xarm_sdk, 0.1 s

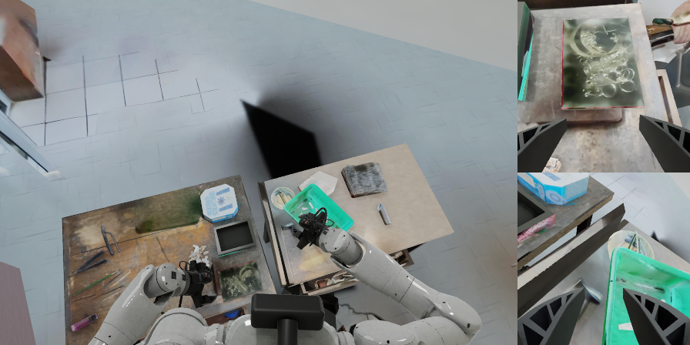R 419 -94 102, 55 45 -71, 79 -56 25, 38. L 197 205 57, 13 -48 -87, -96 -27 0, 79. Camera -2 55 1241, 48 1 -88, 5 -100 2
right.set_servo_cartesian([419.5, -93.7, 101.9, 160.3, -41.3, 67.9])
right.set_gripper_position(358)
left.set_servo_cartesian([197.2, 205.4, 56.7, 179.9, -29.9, -74.1])
left.set_gripper_position(750)

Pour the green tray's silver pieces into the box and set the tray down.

right.set_servo_cartesian([418.1, -99.9, 99.7, 161.3, -41.5, 65.2])
right.set_gripper_position(400)
left.set_servo_cartesian([197.3, 205.4, 56.4, 179.9, -29.9, -74.1])
left.set_gripper_position(740)
